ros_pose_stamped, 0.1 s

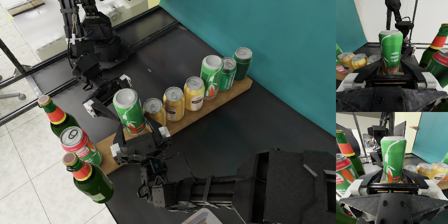R -130 15 158, 31 95 -3, 95 -30 3, 63. L -128 57 168, 15 -99 -2, -99 -15 -3, 62. Camera -245 -313 699, 32 45 -83, 79 -62 -3
right_pose: {position: {x: -0.1301, y: 0.0149, z: 0.1576}, orientation: {x: -0.571, y: -0.432, z: -0.571, w: 0.401}}
right_gripper: {position: 0.0630}
left_pose: {position: {x: -0.1279, y: 0.0574, z: 0.1680}, orientation: {x: 0.534, y: -0.476, z: 0.537, w: 0.447}}
left_gripper: {position: 0.0618}

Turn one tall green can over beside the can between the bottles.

right_pose: {position: {x: -0.1314, y: 0.0196, z: 0.2564}, orientation: {x: -0.582, y: -0.407, z: -0.559, w: 0.427}}
right_gripper: {position: 0.0497}
left_pose: {position: {x: -0.1291, y: 0.0555, z: 0.2575}, orientation: {x: 0.546, y: -0.458, z: 0.525, w: 0.465}}
left_gripper: {position: 0.0504}
